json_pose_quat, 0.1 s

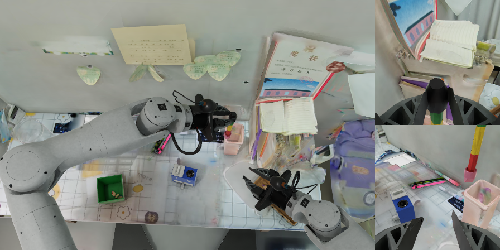R 349 -200 238, 59 66 -46, 74 -67 0, 36. L 494 -139 341, 28 -83 -48, -95 -32 0, 23. Camera 66 -32 1227, 41 2 -91, 4 -100 -1
{"right": {"position": [0.349, -0.200, 0.238], "rotation": [0.211, -0.782, -0.347, -0.472], "gripper": 0.036}, "left": {"position": [0.494, -0.139, 0.341], "rotation": [0.299, 0.698, -0.501, 0.416], "gripper": 0.023}}

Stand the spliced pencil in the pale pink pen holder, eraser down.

{"left": {"position": [0.500, -0.145, 0.342], "rotation": [0.297, 0.705, -0.489, 0.418], "gripper": 0.008}}
